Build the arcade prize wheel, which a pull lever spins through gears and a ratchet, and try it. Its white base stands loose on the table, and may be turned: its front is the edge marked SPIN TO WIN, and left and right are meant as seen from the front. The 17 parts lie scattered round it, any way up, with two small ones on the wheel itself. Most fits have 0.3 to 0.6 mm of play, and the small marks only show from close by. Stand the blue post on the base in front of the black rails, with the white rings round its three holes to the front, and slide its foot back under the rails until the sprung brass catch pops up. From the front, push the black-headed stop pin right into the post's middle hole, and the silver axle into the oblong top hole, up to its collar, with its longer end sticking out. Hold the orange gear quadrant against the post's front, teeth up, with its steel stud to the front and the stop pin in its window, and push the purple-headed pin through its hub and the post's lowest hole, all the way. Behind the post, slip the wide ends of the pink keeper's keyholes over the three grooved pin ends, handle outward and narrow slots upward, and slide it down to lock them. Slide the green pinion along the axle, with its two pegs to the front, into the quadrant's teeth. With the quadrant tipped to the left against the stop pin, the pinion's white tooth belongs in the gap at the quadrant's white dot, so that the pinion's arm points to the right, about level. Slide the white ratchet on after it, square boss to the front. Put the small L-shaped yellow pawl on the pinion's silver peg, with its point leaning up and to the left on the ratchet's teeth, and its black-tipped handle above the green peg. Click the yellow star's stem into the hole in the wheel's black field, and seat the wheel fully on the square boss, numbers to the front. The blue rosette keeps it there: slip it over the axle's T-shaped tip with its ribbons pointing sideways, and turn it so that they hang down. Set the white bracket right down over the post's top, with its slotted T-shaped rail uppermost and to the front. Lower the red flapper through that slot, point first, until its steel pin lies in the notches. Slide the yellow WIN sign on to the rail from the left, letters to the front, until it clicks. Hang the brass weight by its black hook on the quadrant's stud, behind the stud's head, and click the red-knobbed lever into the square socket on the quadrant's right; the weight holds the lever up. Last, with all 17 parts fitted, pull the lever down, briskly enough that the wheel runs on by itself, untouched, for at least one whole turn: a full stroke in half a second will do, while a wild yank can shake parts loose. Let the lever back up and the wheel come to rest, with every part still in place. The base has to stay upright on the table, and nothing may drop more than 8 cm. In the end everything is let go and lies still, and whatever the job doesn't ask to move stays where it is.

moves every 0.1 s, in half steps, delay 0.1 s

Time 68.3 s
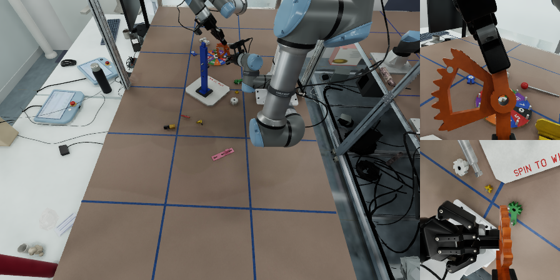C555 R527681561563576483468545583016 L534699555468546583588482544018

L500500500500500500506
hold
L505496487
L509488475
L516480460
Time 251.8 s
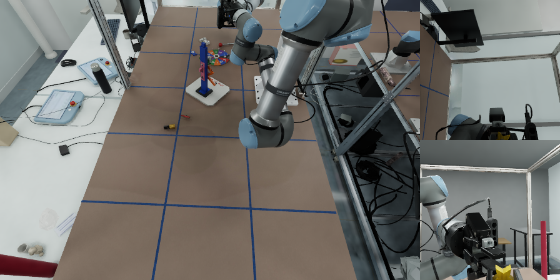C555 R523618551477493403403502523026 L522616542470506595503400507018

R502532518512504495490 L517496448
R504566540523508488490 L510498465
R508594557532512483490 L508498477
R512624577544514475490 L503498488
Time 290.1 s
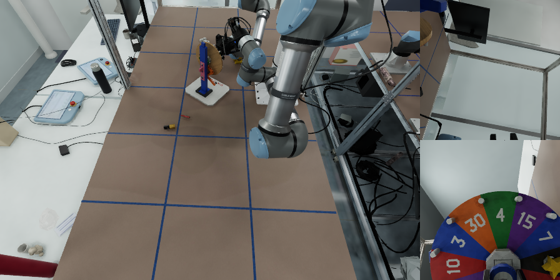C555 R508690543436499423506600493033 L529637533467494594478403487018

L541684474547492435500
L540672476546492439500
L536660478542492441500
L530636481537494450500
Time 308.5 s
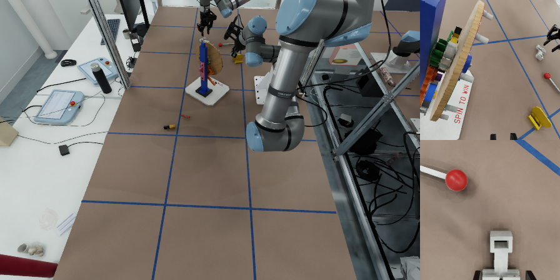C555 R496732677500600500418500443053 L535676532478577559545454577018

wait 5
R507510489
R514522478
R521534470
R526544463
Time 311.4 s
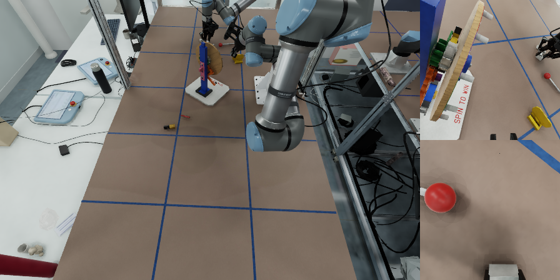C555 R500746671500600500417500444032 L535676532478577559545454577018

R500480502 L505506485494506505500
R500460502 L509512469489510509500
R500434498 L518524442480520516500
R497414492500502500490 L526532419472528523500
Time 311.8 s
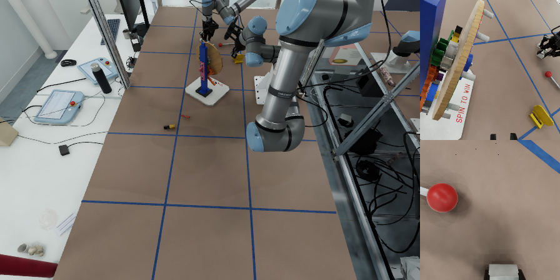C555 R500744671500600500417500444032 L536677531477578558547456577018

R497402468500510500490 L529534412470530523500
R494396444500518500490 L529534412470532523500
R492386408500528498490 L525528427474526519500
R489378376498538498490 L520522442479522514500
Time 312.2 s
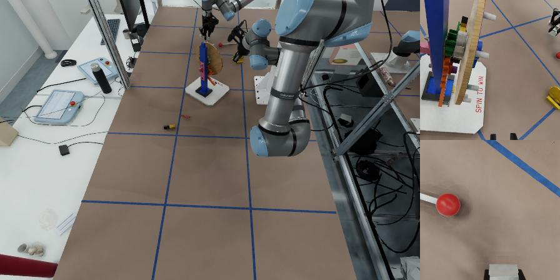C555 R500734668500600500416500446032 L539681521476582551559470575018

R487372353498544498490 L514514460487514509500
R485368339498548498490 L508508477492508505500
R486366331498550498490 L505504487496504502500
R486366327498550496490 L501502494
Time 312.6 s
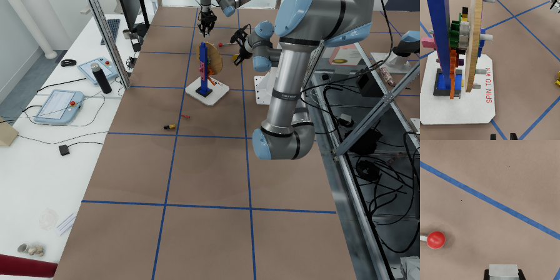C555 R498719651501600500408500462032 L541683516476585548565478572018

R488366324498552496490
R488366324500552496490
R488366324500552496490
R488364324500552496490
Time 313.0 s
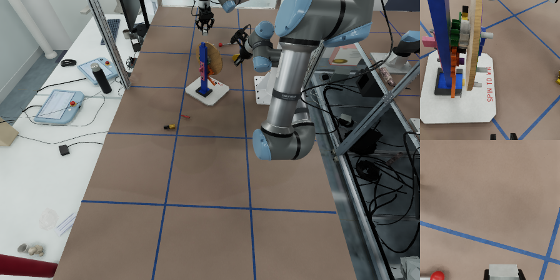C555 R496704631502600499402502482032 L541683515476585547566478572018

R488364324500552498490
R488364324500552498490
R490364324500552498490
R490366324500552496490
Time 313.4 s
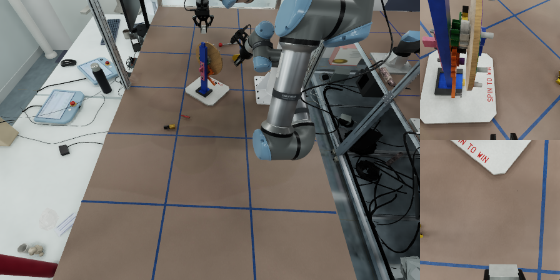C555 R494688609503600498400503504032 L541683515476585547566478572018

R490366324500552496490
R490368324500552496490
R491370320502552496490
R491372318504550496490
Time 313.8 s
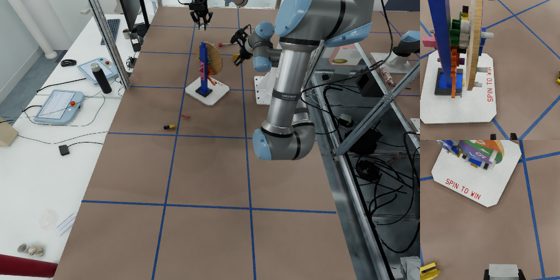C555 R492673588504600498403504525032 L541683515476585547566478572018

R495378316505550493490
R494382314509548493490
R500394309513546493490
R506404304517544492490
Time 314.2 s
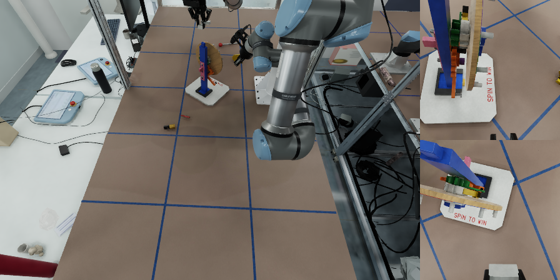C555 R491659566506600499411506545032 L541683515476585547566478572018

R512428312523536492490
R519448319527530489490
R521468341527522491490
R523484359527516491490
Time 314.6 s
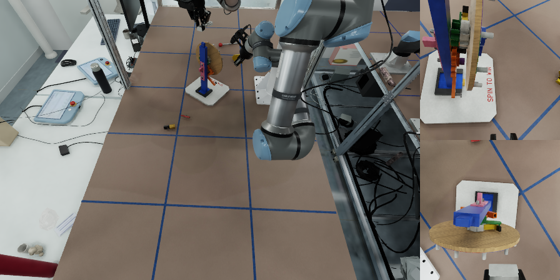C555 R492650544510599506420504559032 L541683515476585547566478572018

R519506393521510494490
R514524424515506494490
R509534453510504497490
R505538473506502499490
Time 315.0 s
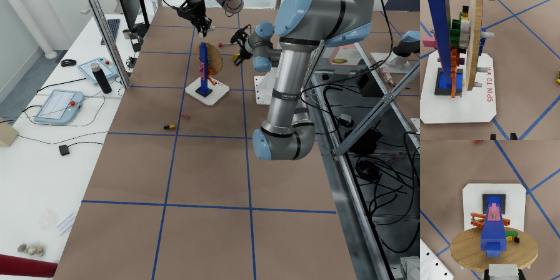C555 R494650530514598515423501564032 L541683515476585547566478572018

R503530486
R501518492
R502510498
R500506500
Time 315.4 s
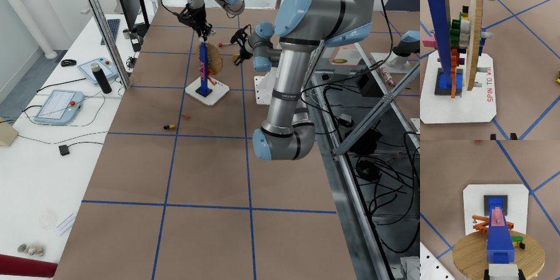C555 R494654527514598517423500564032 L541683515476585547566478572018

R500504502
hold
hold
hold
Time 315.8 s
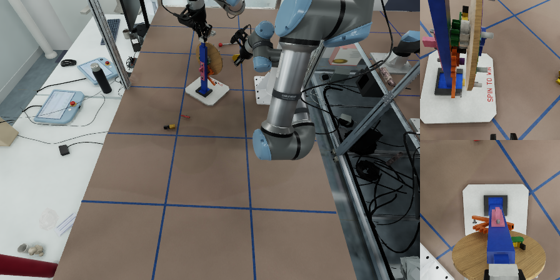C555 R495655527514598517423499564032 L541683515476585547566478572018

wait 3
R500502500
R502506502502496500490
R502508502
R502512502
R502512500
R500514500
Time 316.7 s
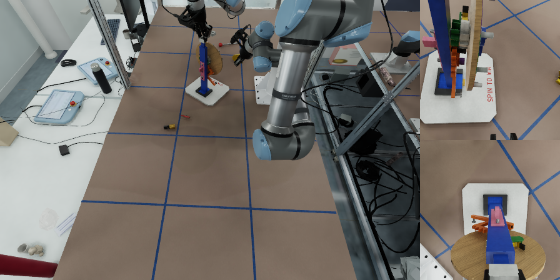C555 R495655527514597518423499563032 L541683515476585547566478572018

R500512500
R500512500
R500512500
R500512498
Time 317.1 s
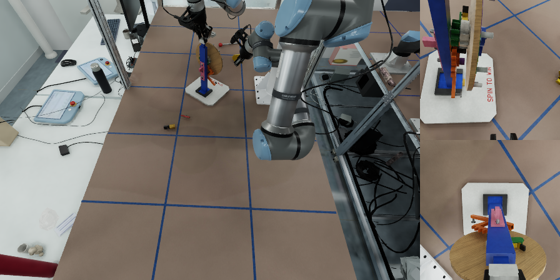C555 R495657527514597518422499563032 L541683515476585547566478572018

R500512498
R500512498
R500510500
R500506500
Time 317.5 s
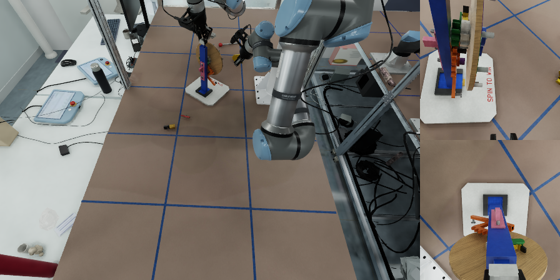C555 R495658527514597518422499563032 L541683515476585547566478572018

R500504500
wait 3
R500506500
R500510500
R500514500
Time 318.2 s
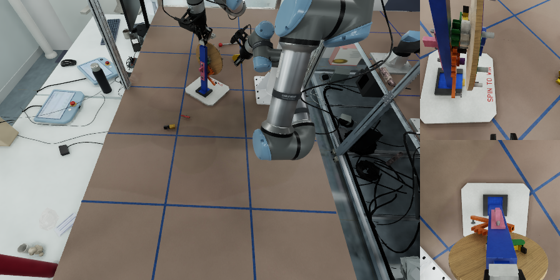C555 R495659527514597518422499563032 L541683515476585547566478572018

R500516500
R500516500
R500516502
R500516502
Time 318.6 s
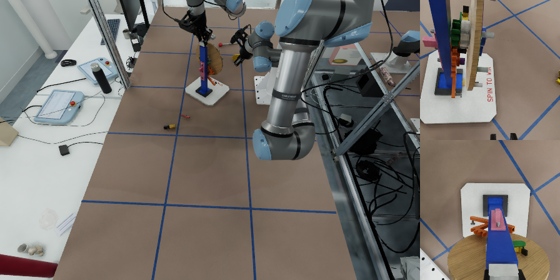C555 R495660527514597518422499563032 L541683515476585547566478572018

R500516502
R500512502
R500508500
R500504500
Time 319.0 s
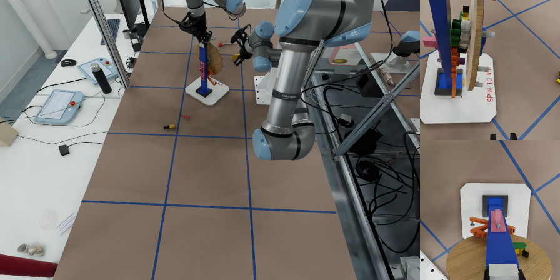C555 R495662527513597518422499563032 L541683515476585547566478572018

hold
hold
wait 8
R500502502500500500514
R500502502500500500513
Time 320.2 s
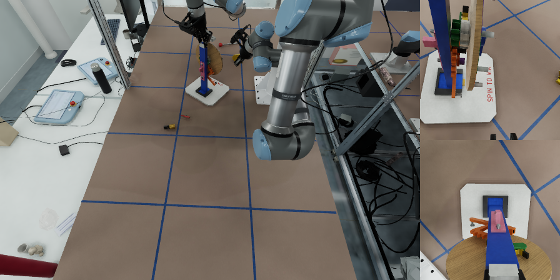C555 R495662527513597518422499563032 L541683515476585547566478572018

R500502502500500500513
R500502502500500500513
R500502502500502500513
hold
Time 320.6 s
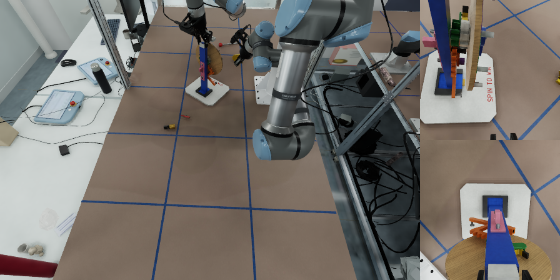C555 R495663527513597518422499563045 L541683515476585547566478572018

hold
hold
R498482496
R495466494
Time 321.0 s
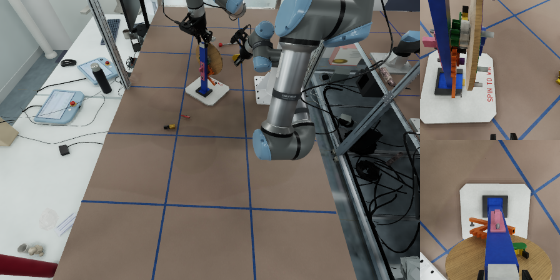C555 R495663527513597518423499563045 L541683515476585547566478572018

R493446491
R489430487
R489434487
R491440489
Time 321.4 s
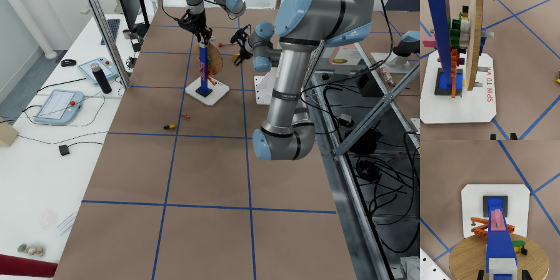C555 R494658526514597518423499564045 L541683515476585547566478572018

R493456493
R495470494
R496482496
R496490498
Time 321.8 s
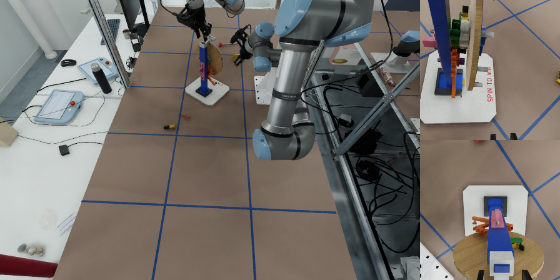C555 R494653525514597518423499564045 L541683515476585547566478572018

R496494498
R498494500
R498496500
hold
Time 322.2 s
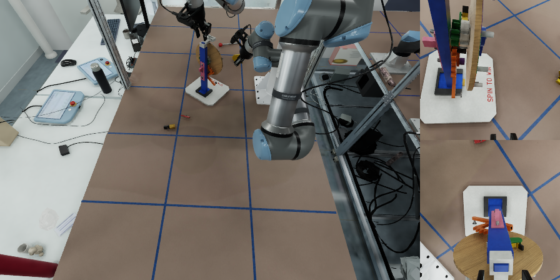C555 R493652525513597518423499564045 L541683515476585547566478572018

hold
hold
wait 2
R499484510 L487510491496500500517
R498466520500498500500 L472522481492500501517
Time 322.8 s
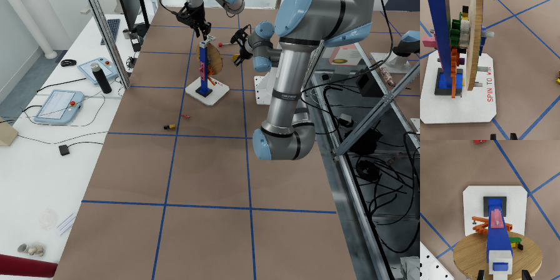C555 R493651525513597518423499563045 L541683515476585547566478572018

R494428543 L439546460484500502517
R492396559 L414566443476498501517
R488366578 L388586425470496497500
R487346590 L370600415465494496500
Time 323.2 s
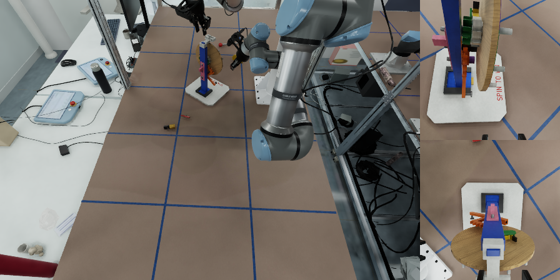C555 R492644530513597518422499563045 L535687511476587542566483573035

R488344592 L358608408463492492500
R487348590500502500500 L351612405463492490500
R490366577 L349614401465490488500
R491384567 L347614399466490485500
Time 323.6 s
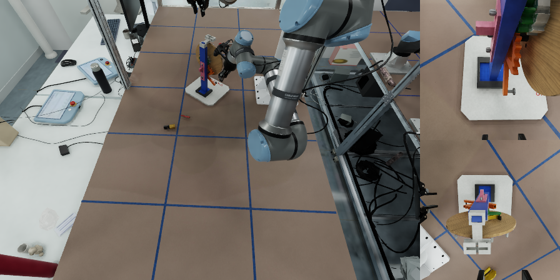C555 R491626540513597518422499563045 L519700501477593528563492577035

R493410553498502502500 L347614399470488481500
R496432541 L347612399472486479500
R499456526 L349612401473486477500
R499474514 L351610401477484476500
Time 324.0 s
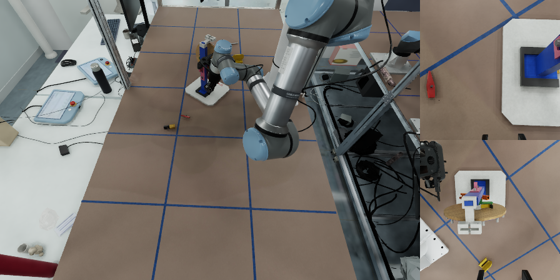C555 R490614547513598518423499564045 L501714489483598514559498580035

R501486508 L360604408479486476500
R500492502 L368596415483486476500
L386582428488488479500
L401570438490488481500
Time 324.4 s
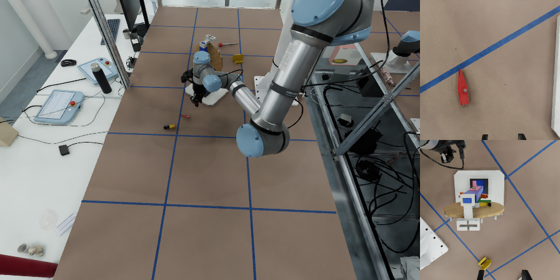C555 R490612549513598517423499564045 L484727478493600505554500584035

L425554452492490485500
L442540464495492488500
L463526476497496492500
L476514486
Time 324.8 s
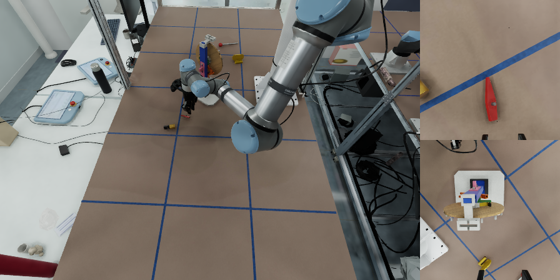C555 R490612549513598517423499564045 L474735472500600501551500586035

L487506493
L492502497
L496500498
hold
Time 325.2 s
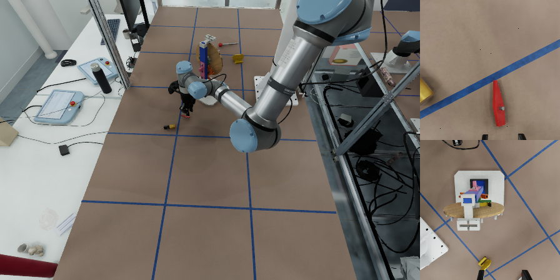C555 R490612549513598517423499564045 L473736470501600500550499586035

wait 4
L500514502
L500526502
L500536502
L502544502
L502546504
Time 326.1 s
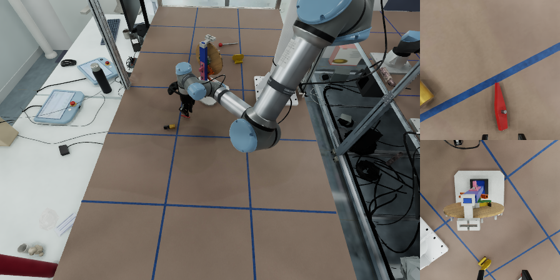C555 R490612549513598517423499564045 L472738470501600501550499586035

L502546502
L504540502
L504536502
L504530502
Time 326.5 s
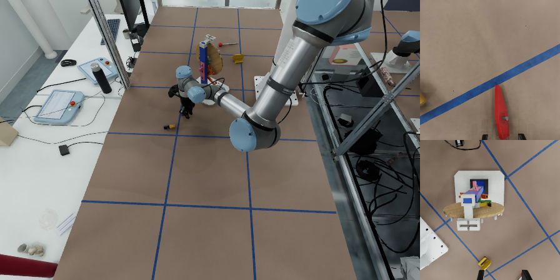C555 R490612549513598517423499564045 L472743470501600501550499586035

L504526502
L504520502
L504514502
L504510502500498500465
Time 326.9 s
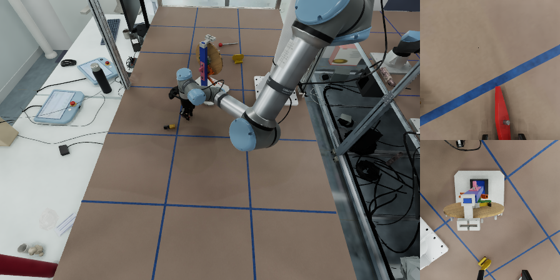C555 R490612549513598517423499564045 L472746470501600501550499586035

L504506502500498500465
L502504502500500500465
hold
L502500500500500500480
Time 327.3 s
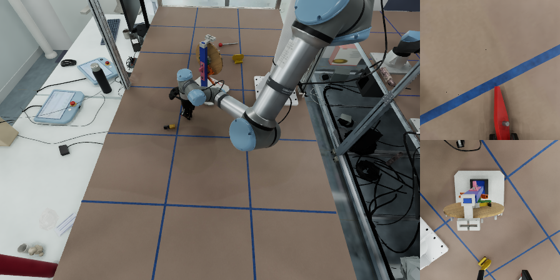C555 R490612549513598517423499564045 L472747470501600501550499587017

L500500500500500500487
L500500500500500500487
L500480500500500500487
L500460500
L500434502500498500490
L498414502502496502490
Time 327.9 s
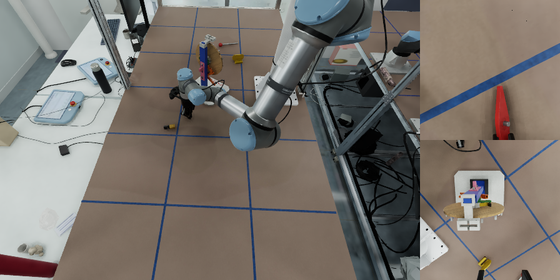C555 R490612549513598517423499564045 L472745471501600501550499587013

L499400510509486505490
L502392520513478509490
L508382537523462512490
L512372553532448513490
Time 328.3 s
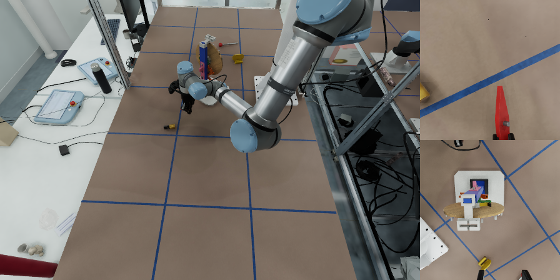C555 R490612549513598517423499564045 L473735473499600503546498589013

L515364565539438512490
L515360571545432511490
L518356575549430507490
L518356577551430505490
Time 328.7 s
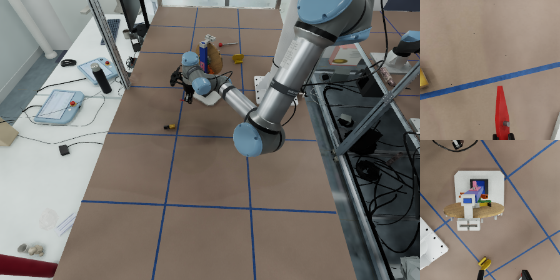C555 R490612549513598517423499564045 L474720480491598517524486596013

L518354577554432500490
L518354577556434496490
L518352577557436492490
L518352577559436488490
